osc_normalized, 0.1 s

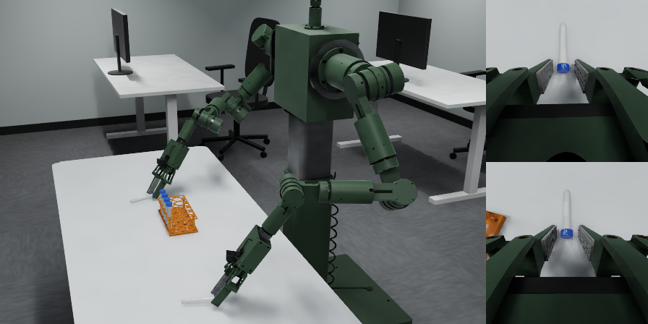R 599 -217 22, 55 16 -82, 28 -96 0, 37. L 556 536 22, 56 -14 -82, -25 -97 0, 37. Base. Camera 900 1807 883, -29 -89 -34, -95 31 0

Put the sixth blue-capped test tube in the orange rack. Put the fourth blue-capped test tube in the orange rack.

[0.000, 0.000, 0.000, 0.000, 0.000, 0.000, 0.14, 0.000, 0.000, 0.000, 0.000, 0.000, 0.000, 0.14, 0.000, 0.000, 0.000]
